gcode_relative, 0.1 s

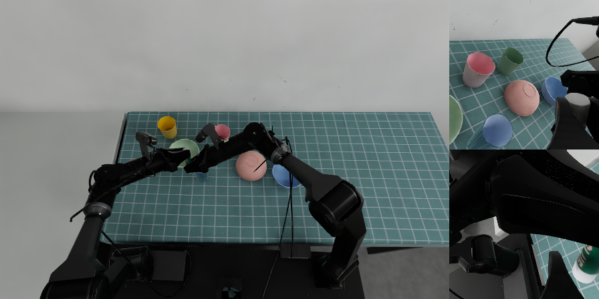R 263 134 266, -19 85 -49, 76 -19 -63, 43. L 290 155 294, 54 -76 -35, -55 -64 55, 19. Camera -36 16 947, 46 2 -89, 3 -100 -1

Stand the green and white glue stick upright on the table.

T1 G91 G1 X-0.9 Y0.9 Z-0.3 A0.0 B0.0 C0.0 S37.0
T2 G91 G1 X0.4 Y0.3 Z-0.1 A0.0 B0.0 C0.0 S0.0
